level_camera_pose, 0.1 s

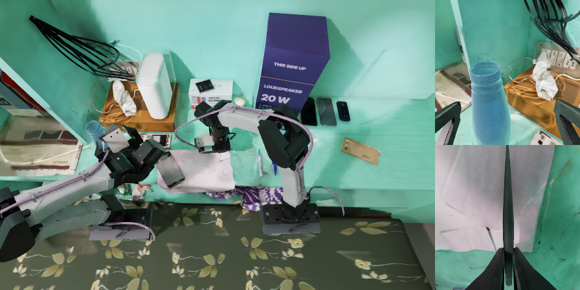R 22 821 416, 4 100 -3, -14 3 99, 8. L -340 648 376, -65 10 75, 75 0 66, 89. Camera 875, 1 88 47, 100 -1 0
R506705354504600497486503599008 L415662344435510575575500566089

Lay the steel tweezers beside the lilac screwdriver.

R511704352501600500500500600002 L415662344435510575575499566089
